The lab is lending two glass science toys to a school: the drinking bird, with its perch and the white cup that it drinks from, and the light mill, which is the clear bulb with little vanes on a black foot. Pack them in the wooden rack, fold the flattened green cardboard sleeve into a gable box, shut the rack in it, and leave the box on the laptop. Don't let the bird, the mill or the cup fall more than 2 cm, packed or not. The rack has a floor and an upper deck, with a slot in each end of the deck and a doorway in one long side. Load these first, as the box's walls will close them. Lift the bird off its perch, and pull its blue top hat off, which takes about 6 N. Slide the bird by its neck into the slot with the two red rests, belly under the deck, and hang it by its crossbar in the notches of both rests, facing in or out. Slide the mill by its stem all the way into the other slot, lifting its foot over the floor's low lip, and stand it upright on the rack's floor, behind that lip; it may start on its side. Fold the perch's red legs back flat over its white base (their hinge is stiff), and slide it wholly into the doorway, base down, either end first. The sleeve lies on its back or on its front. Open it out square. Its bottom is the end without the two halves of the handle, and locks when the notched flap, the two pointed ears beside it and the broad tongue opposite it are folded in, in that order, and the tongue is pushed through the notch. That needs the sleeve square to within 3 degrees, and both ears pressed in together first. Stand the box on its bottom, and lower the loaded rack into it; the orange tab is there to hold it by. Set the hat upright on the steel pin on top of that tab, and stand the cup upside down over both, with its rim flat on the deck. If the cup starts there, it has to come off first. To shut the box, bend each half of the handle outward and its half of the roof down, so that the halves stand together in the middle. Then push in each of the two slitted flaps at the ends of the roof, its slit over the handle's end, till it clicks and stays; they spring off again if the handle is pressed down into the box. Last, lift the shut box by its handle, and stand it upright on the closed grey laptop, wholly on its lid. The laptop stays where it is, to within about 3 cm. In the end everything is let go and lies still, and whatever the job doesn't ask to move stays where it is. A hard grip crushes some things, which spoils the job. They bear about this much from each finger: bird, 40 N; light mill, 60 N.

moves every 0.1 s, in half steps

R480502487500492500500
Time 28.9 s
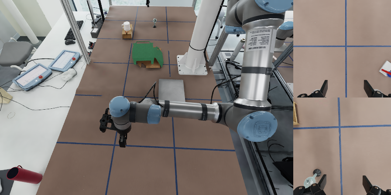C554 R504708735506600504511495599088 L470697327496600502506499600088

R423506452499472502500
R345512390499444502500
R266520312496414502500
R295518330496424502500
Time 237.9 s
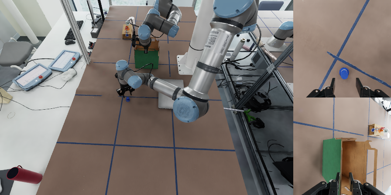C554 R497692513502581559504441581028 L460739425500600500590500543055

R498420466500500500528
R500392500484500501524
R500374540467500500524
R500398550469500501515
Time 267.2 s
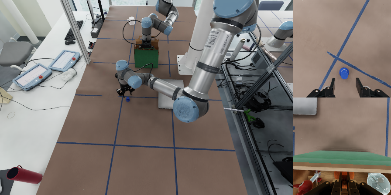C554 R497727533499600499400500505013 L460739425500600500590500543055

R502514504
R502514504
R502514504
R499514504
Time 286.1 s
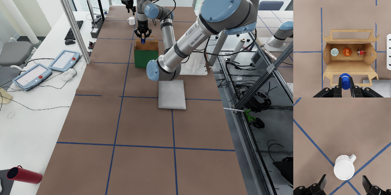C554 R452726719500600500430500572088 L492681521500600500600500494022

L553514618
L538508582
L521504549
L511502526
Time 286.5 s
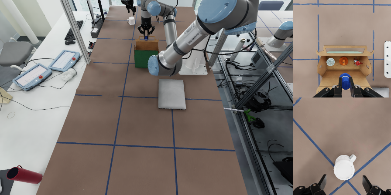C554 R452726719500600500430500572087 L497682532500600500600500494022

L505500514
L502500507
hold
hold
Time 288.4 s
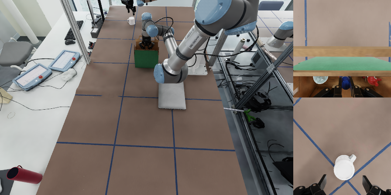C554 R452726719500600500430500572087 L498720533500600500600500494022

L500504497
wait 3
L500500500
L500502500
L500504500
L500506500
L502508501
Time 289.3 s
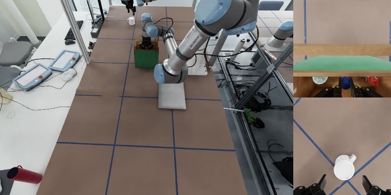C554 R452726719500600500430500572087 L498721533500600500600500494022

L502508501
L502508501
L500508500
L500508500
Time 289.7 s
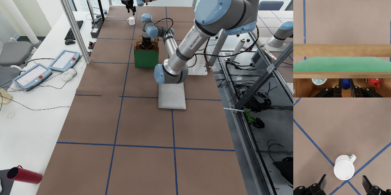C554 R452726719500600500430500572087 L498722533500600500600500494022

L499508502
L499508502
L499508502
L500508500
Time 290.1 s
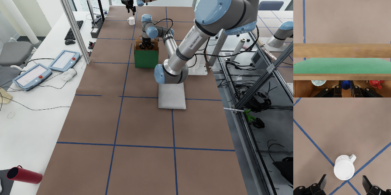C554 R452726719500600500430500572087 L498723533500600500600500494022

L500508500
L500508500
L500508500
L502508501
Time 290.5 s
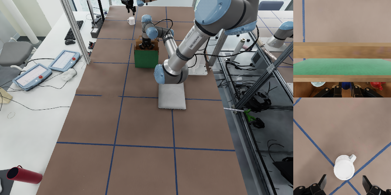C554 R452726719500600500430500572087 L498723533500600500600500494022

L502508501
L502508501
L500510500
L500500500
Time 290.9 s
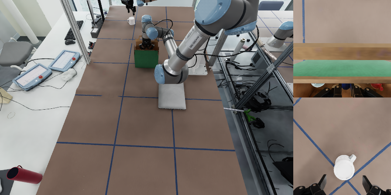C554 R452726719500600500430500572087 L498724533500600500600500494022

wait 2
L501496498
L501494498
L501492498
L501492498
L500494500
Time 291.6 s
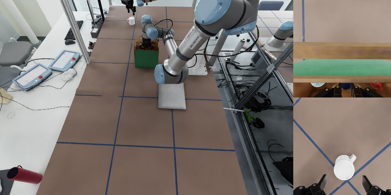C554 R452726719500600500430500572087 L498724533500600499600500494022

L499494502
L499496502
L499496502502500501516
L499496502502500501516
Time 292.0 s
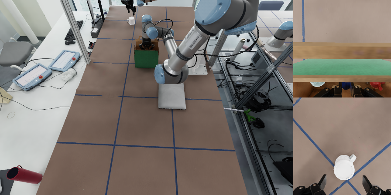C554 R452726719500600500430500572087 L498723533500600499600500494022

L499496502502500501516
L497498500500500500516
L498500499500500500515
hold
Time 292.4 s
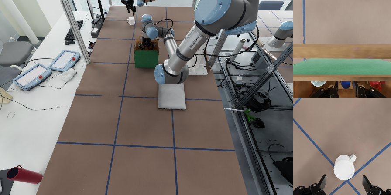C554 R452726719500600500430500572087 L498723533500600500600500494038

hold
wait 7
L501454498
L501408498
L502364494500500500495
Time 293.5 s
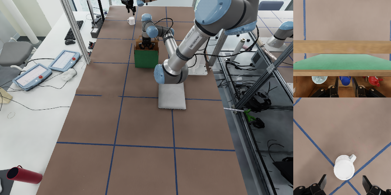C554 R452726719500600500430500572087 L498719532500600499600500494038

L501334488502500501495
L501328468504500501482
L500330447507500500482
L500348430521500499480
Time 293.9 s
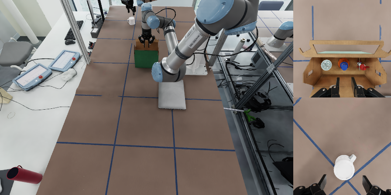C554 R452726719500600500430500572087 L498700529500600501600500494029

L497368418534500498482
L497386408547498498485
L498396403557498498490
L499402402561498499488
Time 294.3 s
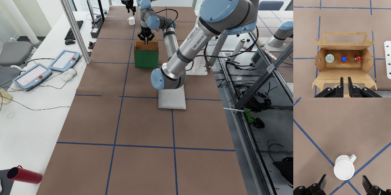C554 R452726719500600500430500572087 L497686518501598518600500495013

L501404400564498498490
L501404400565500497488
L502404398565500497490
L502390424565500497493
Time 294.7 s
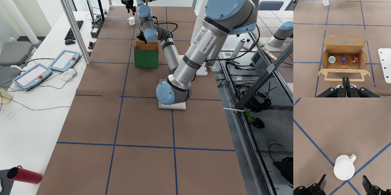C554 R452726719500600500430500572087 L496675507502590543600500496003

L504378448565500497495
L506402469550500497500
L506428482534502498500
L504460491518502499500
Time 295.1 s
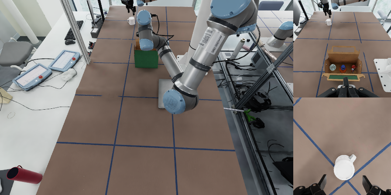C554 R452726719500600500430500572087 L497663502503579562600500496000

L502480494510500500500
L501490498
L500494500
hold
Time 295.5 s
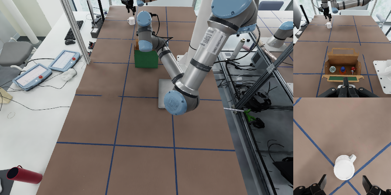C554 R452726719500600500430500572087 L497661502503576564600500496000

hold
hold
hold
hold
L499506502
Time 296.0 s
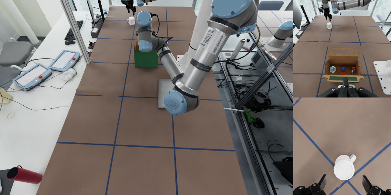C554 R452726719500600500430500572087 L497661502502576565600500497000

L496520505502502501500
L493540510506502502500
L489564514512502501500
L486588515514502501500
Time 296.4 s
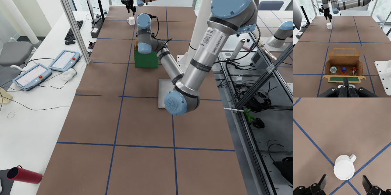C554 R452726719500600500430500572087 L496665503502575566600501496000

L488606516519502502500
L492618511522502501500
L498622506523502500500
L506620499524502498500
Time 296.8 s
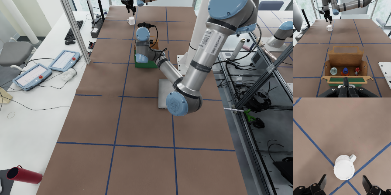C554 R452726719500600500430500572087 L494678504502569572600502495000

L512610494522502497500
L514594491520502497500
L514572491514502498500
L512548494510500497500
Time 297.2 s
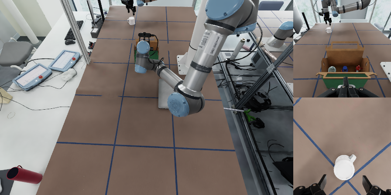C554 R452726719500600500430500572087 L495689503503563577600501495000

L509530494
L507516498
L504510498
L503506500
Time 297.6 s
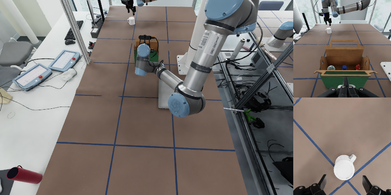C554 R452726719500600500430500572087 L496692503503562579600501495000

L503504500
hold
hold
L500508500502500501500
L498528503507500500500
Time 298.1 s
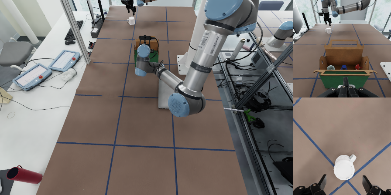C554 R452726719500600500430500572087 L496693503503561579600501495000

L496552505513500500500
L498572506517502498500
L499580504520502497500
L502570504517502498500
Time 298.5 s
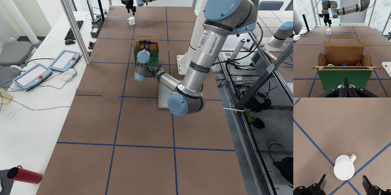C554 R452726719500600500430500572087 L496700503504557582600500495000

L502550501511500498500
L502530501507500498500
L500514500
L499506502
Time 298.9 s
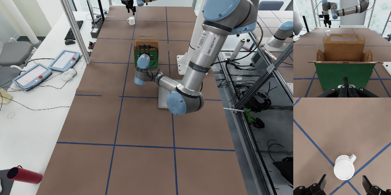C554 R452726719500600500430500572087 L496705503505553584600500495000

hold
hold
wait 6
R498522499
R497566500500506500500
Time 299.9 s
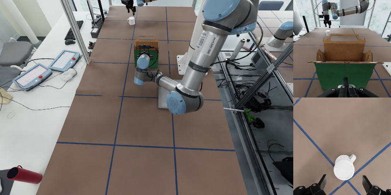C554 R452726719500600500431500572087 L496705504505553585600499495000

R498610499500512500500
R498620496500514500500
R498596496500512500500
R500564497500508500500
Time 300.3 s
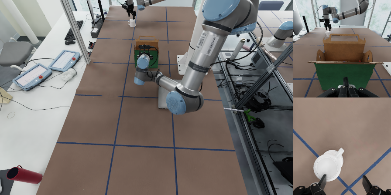C554 R451738719500600499434500575088 L496705504505553585600499495000

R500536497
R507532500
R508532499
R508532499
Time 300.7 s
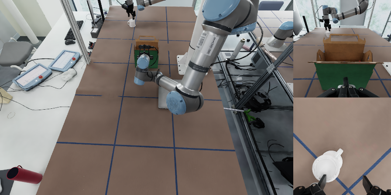C554 R451738719499600499435500576088 L496705504505553585600499495000

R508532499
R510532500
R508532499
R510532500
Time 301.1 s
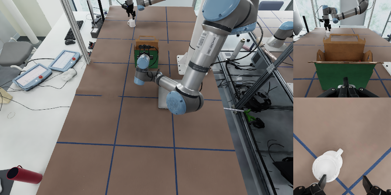C554 R451738719499600499435500576088 L496705504505553585600499495000

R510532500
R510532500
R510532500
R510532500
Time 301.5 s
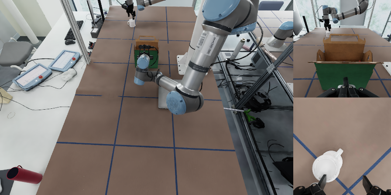C554 R450738719499600499435500576088 L496705504505553585600499495000

R510500500
R500500500500500500500
hold
R500498500
R500496500
R502496501
R502494501
R502494501
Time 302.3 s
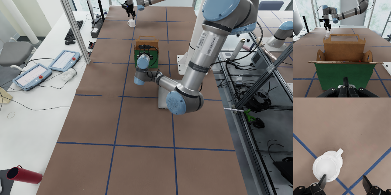C554 R450738719499600499435500576088 L496705504505553585600499495000

R502494501
hold
hold
hold
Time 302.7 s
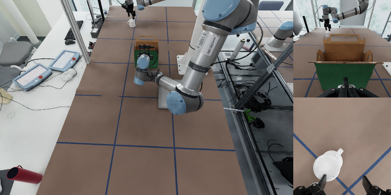C554 R451737719499600499435500576088 L496705504505553585600499495000

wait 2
R502476494500498500500
R504454485500496500500
R504454478500494500500
R506460472501492498500
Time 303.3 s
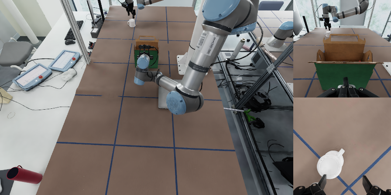C554 R451733718499600499434500575088 L496705504505553585600499495000

R507474470501490498500
R506484472501490498500
R508490473501492498500
R507494475501492498500
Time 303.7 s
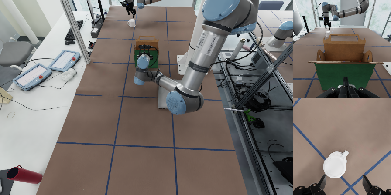C554 R452730714499600499431500573088 L496705504505553585600499495000

R506496479501494498500
R505498481500494500500
R505498481
R503498482500494500500
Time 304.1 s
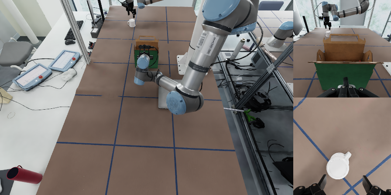C554 R452730712499600499430500571088 L496705504505553585600499495000

R503500482
R504500485
R504500485501496498500
R504500488
